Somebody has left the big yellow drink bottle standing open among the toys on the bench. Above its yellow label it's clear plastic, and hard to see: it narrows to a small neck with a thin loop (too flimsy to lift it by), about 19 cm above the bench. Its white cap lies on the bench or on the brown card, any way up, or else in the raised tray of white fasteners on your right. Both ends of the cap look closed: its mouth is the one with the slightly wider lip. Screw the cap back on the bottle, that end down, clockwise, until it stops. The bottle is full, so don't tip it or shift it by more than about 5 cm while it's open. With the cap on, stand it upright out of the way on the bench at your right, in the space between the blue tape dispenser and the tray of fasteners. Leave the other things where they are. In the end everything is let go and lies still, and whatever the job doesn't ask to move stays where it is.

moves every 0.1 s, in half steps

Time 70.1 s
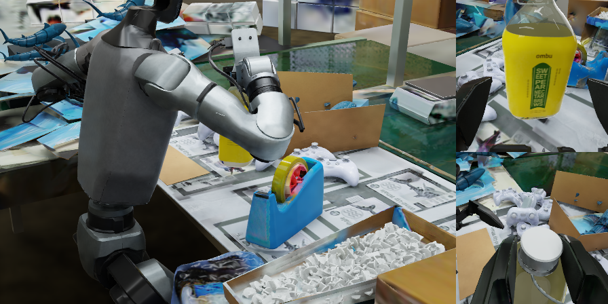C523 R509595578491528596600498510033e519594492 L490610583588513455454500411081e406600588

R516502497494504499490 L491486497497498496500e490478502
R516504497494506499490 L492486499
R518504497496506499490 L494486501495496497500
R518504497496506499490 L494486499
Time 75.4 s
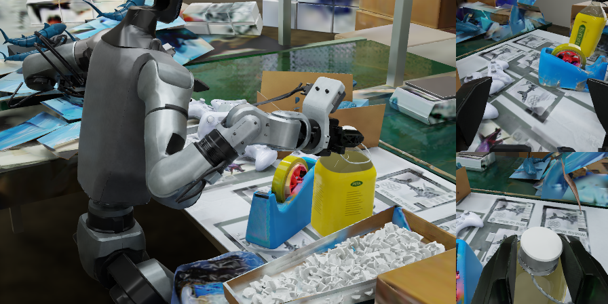C523 R554600505573528563565499424033e481604469 L486607583590510458458501409081e402593586

R493538507494496501490
R492540503492496503490
R490540502493498505490
R490534504493498505490
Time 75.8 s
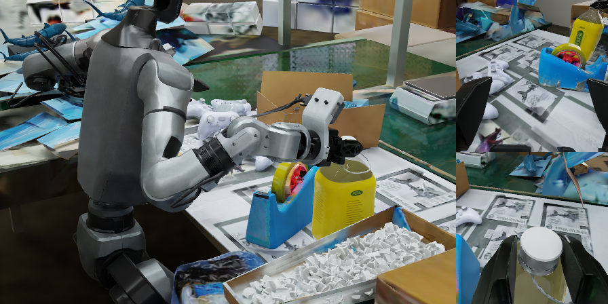C523 R554605505573528562565499424033e479606470 L486607583590510458458501409081e402593586

R491530506494496503490
R490528504494496503490
R490524502495496505490
R489522504495496505490
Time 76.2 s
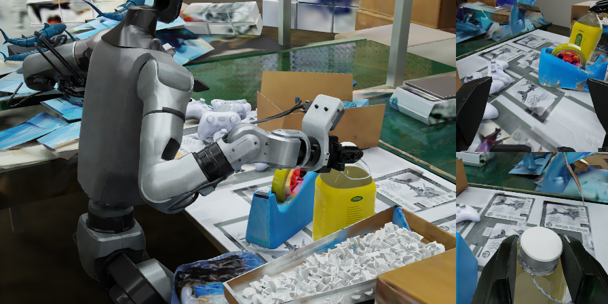C523 R555607504573528562565498424033e478607470 L486607583590510458458501409081e402593586

R489522506495496505490
R489524506494496503490
R489524504495496505490
R489520504495496505490
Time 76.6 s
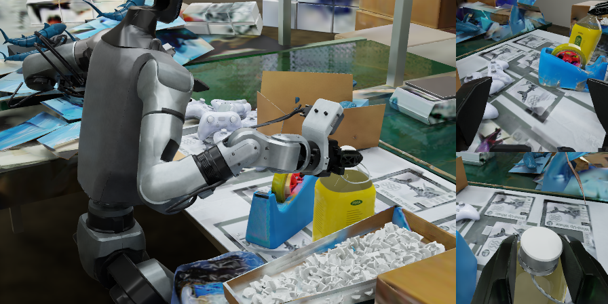C523 R555609505573528562565498424033e478607471 L486607583590510458458501409081e402593586

R489516504495496505490
R489514506494496503490
R489512506494496503490
R487512504495496505490
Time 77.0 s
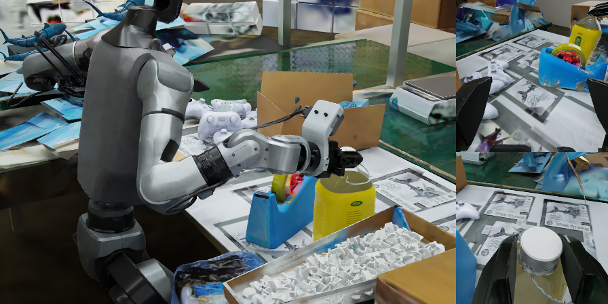C523 R555610505573528562565498424033e478608471 L486607583590510458458501409081e402593586

R487512504497496505490
R491508506
R495502507
R495502505
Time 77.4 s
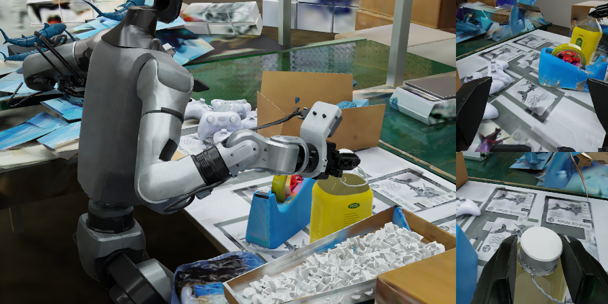C523 R554611505572529563566498425033e477607471 L486607583590510458458501409081e402593586

R496502503
hold
hold
hold
hold
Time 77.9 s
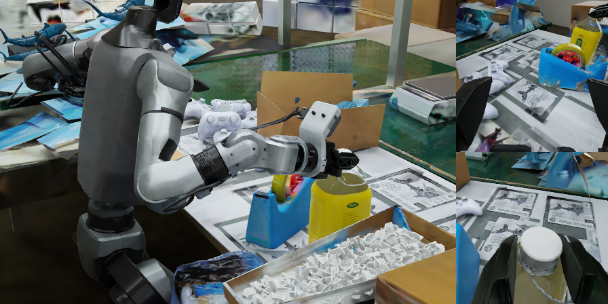C523 R553611505572529563567498425033e477607470 L486607583590510458458501409081e402593586

R500502498500500500533
R500502498500500500533
R499512496497502507522
R499516494497504509500
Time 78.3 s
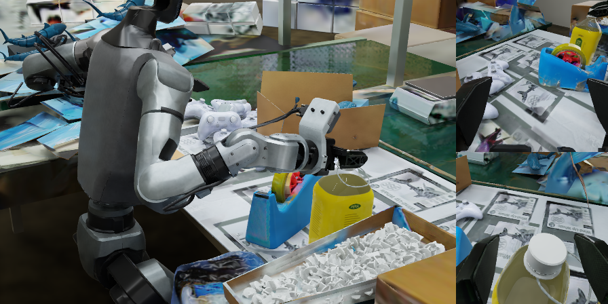C523 R554609506572528564567496426064e477607470 L486607583590510458458501409081e402593586

R499514496499502506500
R500508498
R500506498
R480486481
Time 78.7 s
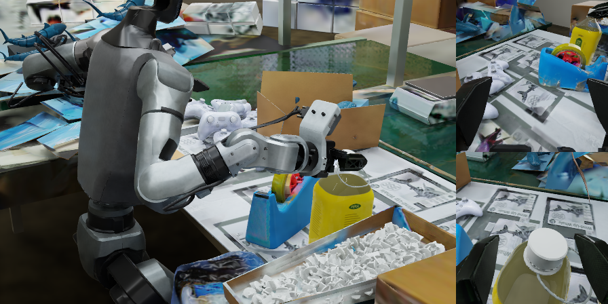C523 R553610505572529563567497426065e476606470 L486607583590510458458501409081e402593586

R462468466
R450450456
R448444456
R467462471
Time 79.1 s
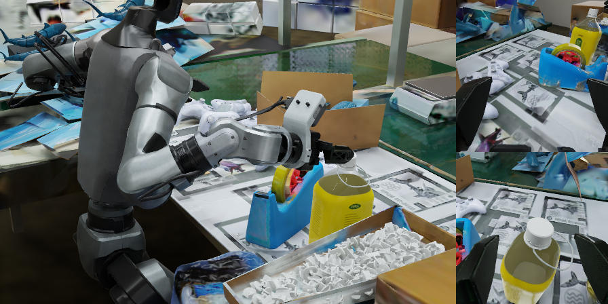C523 R546603498572529563567497426065e470603468 L486607583590510458458501409081e402593586

R483480487
R495494497
R497500496
hold
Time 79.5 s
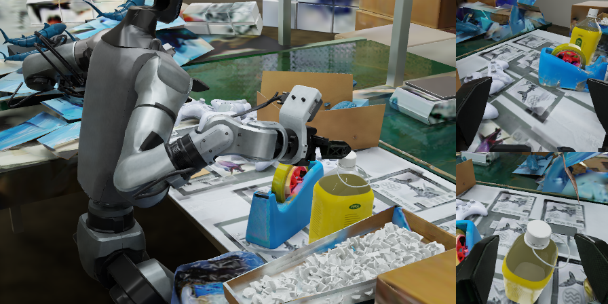C523 R545601497572528564567497426065e469602468 L486607583590510458458501409081e402593586

hold
hold
hold
hold
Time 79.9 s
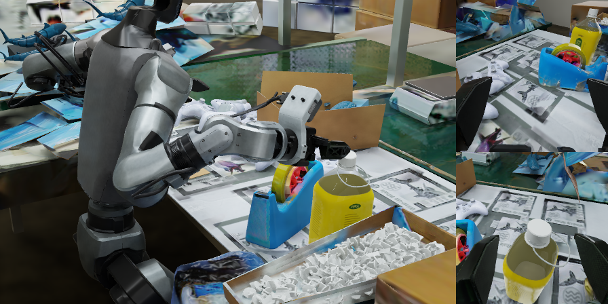C523 R544601497572528564567497426065e469602467 L486607583590510458458501409081e402593586

hold
hold
hold
hold
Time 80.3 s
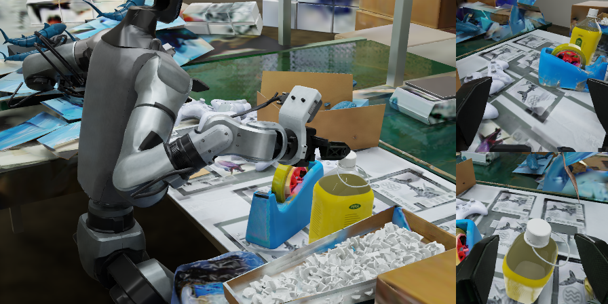C523 R544601497572528563567497426065e469602467 L486607583590510458458501409081e402593586

hold
hold
hold
hold
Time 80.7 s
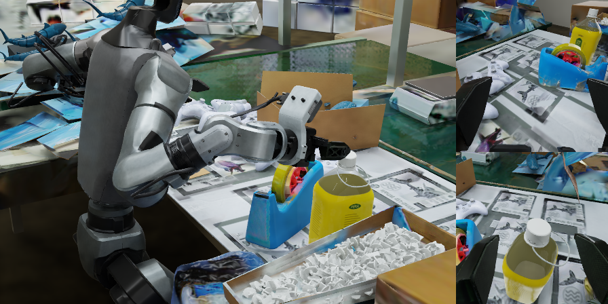C523 R544601497572528563567497426065e469602467 L486607583590510458458501409081e402593586

hold
hold
hold
hold
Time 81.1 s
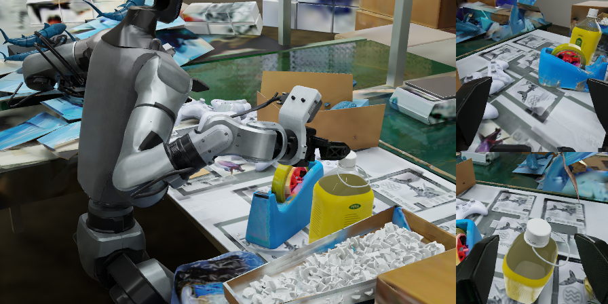C523 R544601497572528563567497426065e469602467 L486607583590510458458501409081e402593586

done
